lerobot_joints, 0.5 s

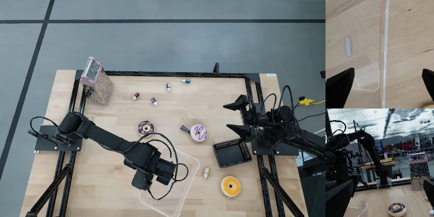R joints -22 0 1 12 -22 13, 30 -227 251, 2 98 21, 99 1 -15, 80. L joints -21 119 105 -71 0 93, -157 66 117, -3 -6 -100, 42 90 -7, 73. Camera -295 20 1034, 41 0 -91, 1 -100 0
{"right_j1.pos": -21.7, "right_j2.pos": 0.4, "right_j3.pos": 1.4, "right_j4.pos": 12.1, "right_j5.pos": -21.6, "right_j6.pos": 13.3, "right_grip.pos": 100, "left_j1.pos": -20.9, "left_j2.pos": 119.1, "left_j3.pos": 104.6, "left_j4.pos": -70.7, "left_j5.pos": 0.2, "left_j6.pos": 92.9, "left_grip.pos": 91}

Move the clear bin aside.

{"right_j1.pos": -21.7, "right_j2.pos": 0.4, "right_j3.pos": 1.4, "right_j4.pos": 12.1, "right_j5.pos": -21.6, "right_j6.pos": 13.3, "right_grip.pos": 100, "left_j1.pos": -20.8, "left_j2.pos": 120.1, "left_j3.pos": 101.1, "left_j4.pos": -66.0, "left_j5.pos": 0.2, "left_j6.pos": 93.1, "left_grip.pos": 42}
